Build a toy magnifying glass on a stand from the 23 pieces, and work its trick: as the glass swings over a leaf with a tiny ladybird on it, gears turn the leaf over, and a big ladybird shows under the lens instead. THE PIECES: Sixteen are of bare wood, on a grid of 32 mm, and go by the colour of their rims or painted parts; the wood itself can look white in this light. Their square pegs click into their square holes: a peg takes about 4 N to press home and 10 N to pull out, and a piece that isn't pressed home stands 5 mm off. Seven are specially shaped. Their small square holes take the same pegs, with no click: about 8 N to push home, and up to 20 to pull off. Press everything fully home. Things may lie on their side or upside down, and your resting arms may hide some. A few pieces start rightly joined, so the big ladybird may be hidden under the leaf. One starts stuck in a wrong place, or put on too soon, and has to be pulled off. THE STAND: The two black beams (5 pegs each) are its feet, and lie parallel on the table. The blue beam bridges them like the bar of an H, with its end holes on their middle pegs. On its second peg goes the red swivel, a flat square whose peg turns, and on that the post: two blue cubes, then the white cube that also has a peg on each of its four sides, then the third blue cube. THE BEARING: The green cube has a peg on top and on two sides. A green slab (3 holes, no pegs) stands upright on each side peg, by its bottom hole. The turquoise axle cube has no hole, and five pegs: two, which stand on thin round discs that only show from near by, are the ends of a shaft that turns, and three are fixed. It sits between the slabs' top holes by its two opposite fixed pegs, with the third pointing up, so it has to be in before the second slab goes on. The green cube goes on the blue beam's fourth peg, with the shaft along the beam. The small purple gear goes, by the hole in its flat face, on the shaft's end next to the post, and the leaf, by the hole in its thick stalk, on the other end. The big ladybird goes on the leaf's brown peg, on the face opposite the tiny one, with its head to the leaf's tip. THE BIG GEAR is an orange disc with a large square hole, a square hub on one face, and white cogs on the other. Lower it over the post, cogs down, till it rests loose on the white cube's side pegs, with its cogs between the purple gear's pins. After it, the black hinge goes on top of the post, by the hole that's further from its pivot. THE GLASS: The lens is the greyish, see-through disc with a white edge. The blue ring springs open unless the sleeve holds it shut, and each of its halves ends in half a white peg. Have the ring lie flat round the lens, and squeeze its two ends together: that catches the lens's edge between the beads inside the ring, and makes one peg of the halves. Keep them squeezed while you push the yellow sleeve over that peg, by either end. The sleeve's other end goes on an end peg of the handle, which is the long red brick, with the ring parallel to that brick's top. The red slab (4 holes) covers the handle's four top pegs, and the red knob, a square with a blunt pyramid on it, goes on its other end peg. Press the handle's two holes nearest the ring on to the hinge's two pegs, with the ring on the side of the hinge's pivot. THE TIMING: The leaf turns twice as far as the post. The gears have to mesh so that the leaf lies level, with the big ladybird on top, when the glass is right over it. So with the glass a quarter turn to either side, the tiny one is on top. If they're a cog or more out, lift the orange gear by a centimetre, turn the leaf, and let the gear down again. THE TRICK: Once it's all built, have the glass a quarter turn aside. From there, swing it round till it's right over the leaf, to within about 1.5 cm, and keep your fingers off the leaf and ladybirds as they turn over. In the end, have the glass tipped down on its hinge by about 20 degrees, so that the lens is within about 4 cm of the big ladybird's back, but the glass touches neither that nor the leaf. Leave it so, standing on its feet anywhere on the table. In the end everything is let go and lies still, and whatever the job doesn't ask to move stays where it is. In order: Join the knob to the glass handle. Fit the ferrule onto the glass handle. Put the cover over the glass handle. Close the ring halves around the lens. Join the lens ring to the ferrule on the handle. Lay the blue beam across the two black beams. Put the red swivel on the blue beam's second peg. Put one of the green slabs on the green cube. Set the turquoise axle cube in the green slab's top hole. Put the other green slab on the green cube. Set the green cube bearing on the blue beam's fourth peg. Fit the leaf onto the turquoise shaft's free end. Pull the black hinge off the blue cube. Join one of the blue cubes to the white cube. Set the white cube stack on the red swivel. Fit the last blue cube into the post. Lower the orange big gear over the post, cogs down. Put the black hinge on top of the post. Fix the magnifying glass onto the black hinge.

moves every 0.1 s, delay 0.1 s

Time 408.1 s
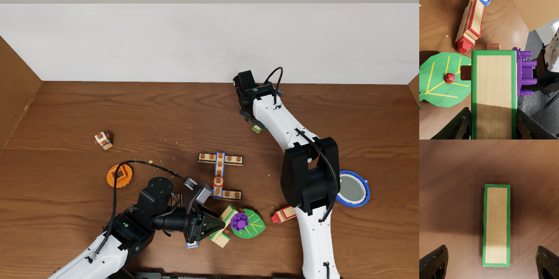C561 R545674368533585541575503434066 L507655273593538499530426440031

R503516497496500500500
R503514498497500500500
R503513499497500500500
R503513499497500500500
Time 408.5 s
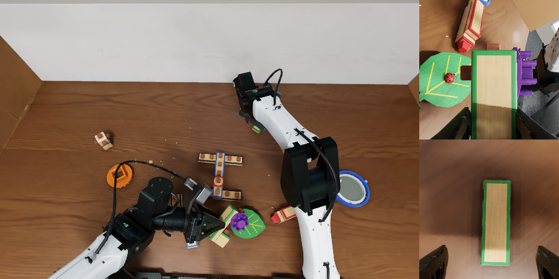C561 R545675367532586540575503434066 L507655273593538499530426440031

R504512499497501500500
R504512499497501499500
R504512499497501499500
R504512499497501499500
R504511499
